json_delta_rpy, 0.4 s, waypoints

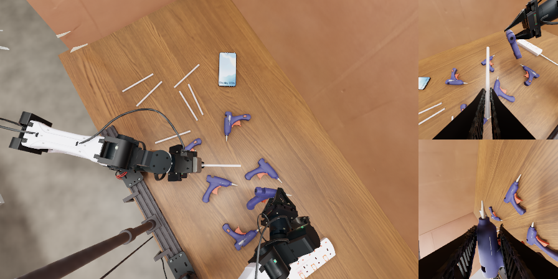R 400 -139 201, 53 61 -59, -56 -27 -78, 31. L 240 63 238, 71 -44 -56, -53 -85 0, 6. Camera 218 -18 999, 11 17 -98, 85 -52 1

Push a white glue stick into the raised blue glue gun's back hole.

{"right": {"position": {"x": 0.4, "y": 0.8, "z": -1.5}, "rotation": {"roll": 0.1, "pitch": 0.2, "yaw": 0.3}, "grip": 0.00}, "left": {"position": {"x": -3.6, "y": -26.9, "z": 0.3}, "rotation": {"roll": 0.0, "pitch": 0.4, "yaw": -8.6}, "grip": 0.00}}
